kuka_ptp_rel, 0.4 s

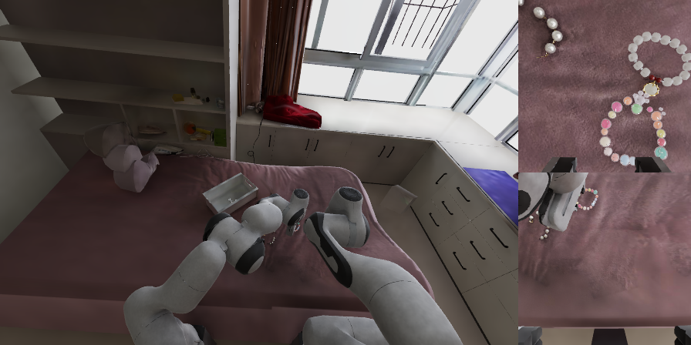R joints 0 -39 -1 -158 1 121 45, 337 -280 356, 4 2 -100, -1 -100 -2, 78. L joints -45 54 4 -80 -5 136 -61, 552 -204 84, 3 -2 -100, 92 -39 3, 36. Camera -111 -7 1148, 71 1 -71, 4 -100 3

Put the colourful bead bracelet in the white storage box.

L: PTP_REL {A1 0.22, A2 3.37, A3 -0.05, A4 3.91, A5 -0.18, A6 -1.22, A7 0.03}
